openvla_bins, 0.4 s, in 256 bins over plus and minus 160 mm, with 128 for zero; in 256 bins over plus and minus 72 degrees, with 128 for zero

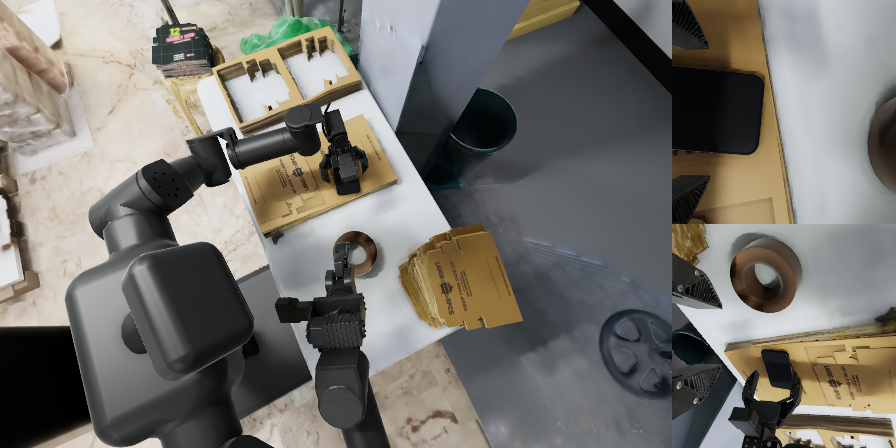R 24 73 761, 10 -42 90, -19 -90 -39, 54. L 34 -152 1068, 13 45 88, -96 27 0, 108. Camera 1030, 0 -30 -96

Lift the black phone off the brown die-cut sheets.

128 128 128 128 128 128 126 124 100 131 143 119 137 255
